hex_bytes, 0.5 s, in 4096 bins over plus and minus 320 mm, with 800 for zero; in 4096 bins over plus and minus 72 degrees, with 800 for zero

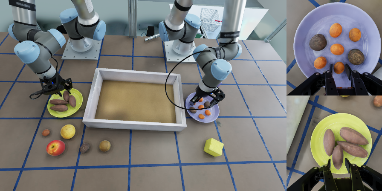R -405 667 391, 0 100 0, -91 0 -42, 45. L 347 686 368, 1 100 0, -75 0 -66, 38. Camera 708, 5 86 50, 100 -6 0

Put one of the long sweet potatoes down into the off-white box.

7FF7F981C800800800E778027FE719800800800B77
